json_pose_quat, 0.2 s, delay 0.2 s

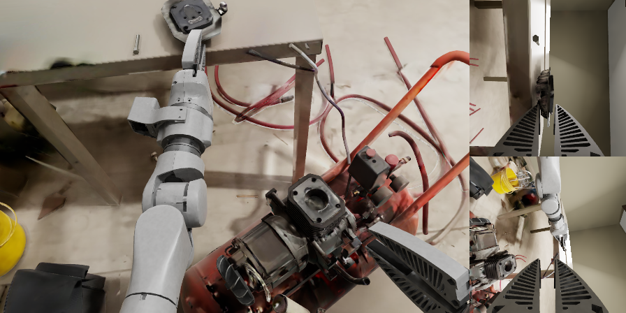R 540 42 865, 63 72 -29, 33 9 94, 26. L 883 379 827, 99 17 -4, 4 2 100, 27. Camera 363 142 1353, 47 19 -86, 21 -97 -10
{"right": {"position": [0.540, 0.042, 0.865], "rotation": [0.153, 0.351, 0.721, 0.577], "gripper": 0.026}, "left": {"position": [0.883, 0.379, 0.827], "rotation": [0.450, 0.464, 0.554, 0.525], "gripper": 0.027}}

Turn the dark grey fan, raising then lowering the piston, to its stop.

{"right": {"rotation": [0.153, 0.351, 0.722, 0.577], "gripper": 0.028}, "left": {"position": [0.870, 0.377, 0.827], "rotation": [0.450, 0.462, 0.554, 0.526], "gripper": 0.028}}
